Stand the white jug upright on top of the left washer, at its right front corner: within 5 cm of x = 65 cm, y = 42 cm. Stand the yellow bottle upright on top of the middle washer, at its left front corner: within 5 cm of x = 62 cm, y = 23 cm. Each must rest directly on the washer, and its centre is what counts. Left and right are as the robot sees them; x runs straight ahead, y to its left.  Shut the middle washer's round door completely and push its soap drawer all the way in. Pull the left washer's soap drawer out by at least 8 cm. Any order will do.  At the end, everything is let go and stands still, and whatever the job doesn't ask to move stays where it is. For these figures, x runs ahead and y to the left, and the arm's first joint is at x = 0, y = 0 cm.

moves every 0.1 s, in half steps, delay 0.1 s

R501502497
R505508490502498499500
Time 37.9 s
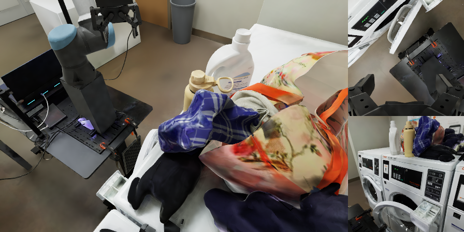C550 R456584403497600504405498470085

R508518477506496498500
R512532465509492496500
R513544452511490496500
R513556441512488493500
R512566431513488490500
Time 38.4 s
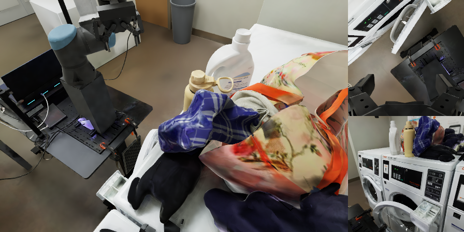C550 R458589396499600509406503465085

R509576425515486488500
R504586417516484487500
R498596413517482483500
R491606407518482480500
R482614406516482474500
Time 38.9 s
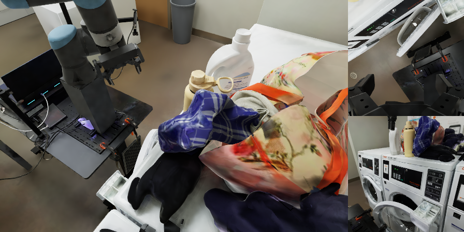C550 R460607377508598520413517455085

R473620405513482473500
R464626409511482468500
R457632414508482467500
R450636421505484464500
R442638428501486463500
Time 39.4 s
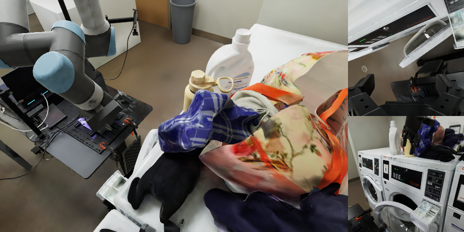C550 R453634356527591531427540445085

R435636438497486460500
R432636447495488459500
R430632459489490457500
R430628469486494458500
R430624480480496461500
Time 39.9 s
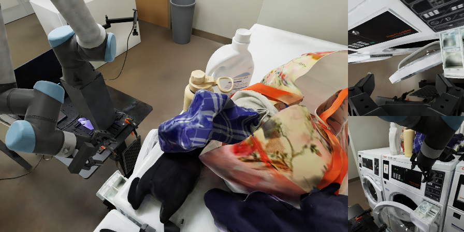C550 R438664342551581530448557436085

R433618488476498462500
R438610496475498465500
R443600503473500465500
R448590510471502470500
R454582514470504473500
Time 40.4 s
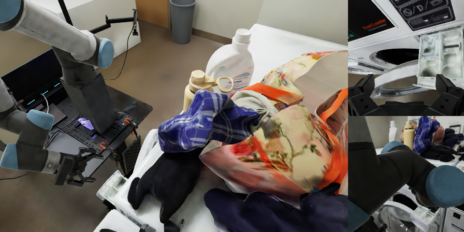C550 R424689339572568516465555424085

R461572515470506478500
R468564517470506479500
R473554519471508481500
R477546518474508484500
R481538518478508487500
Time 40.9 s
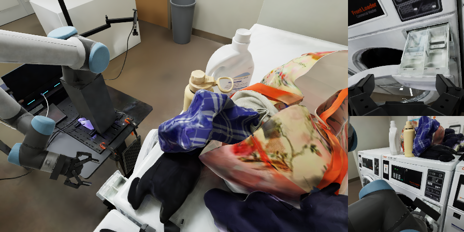C550 R415704341582557498470540414085

R486532514481506490500
R492524514484504493500
R495516510489504494500
R499508509492504497500
R500504506
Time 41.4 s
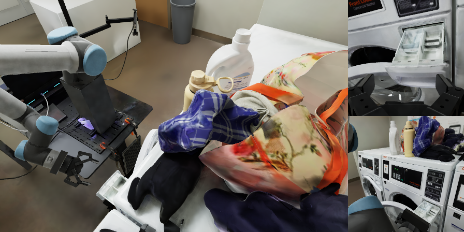C550 R412710343585551487468530410085

R502502506
R501500504
R501500504
hold
hold
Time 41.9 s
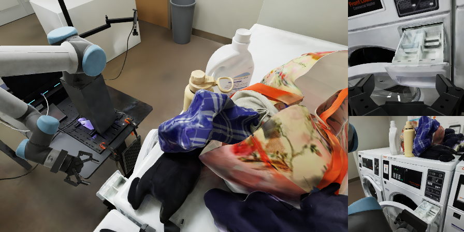C550 R412711344585550486468529410085

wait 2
R506510500502500499483
R510522498502500499483
R513530499500500500466
R512530497500500500480
R512530497500500500466
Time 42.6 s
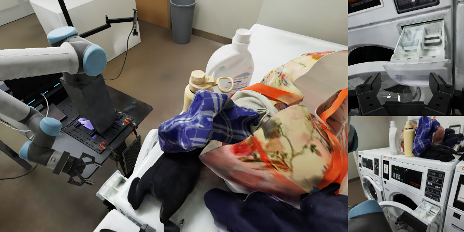C550 R414714344586550486468530410061

R514530497500498500479
R514532499500498500466
R514530497500500500479
R515528494500500500470
R519524493500500500484
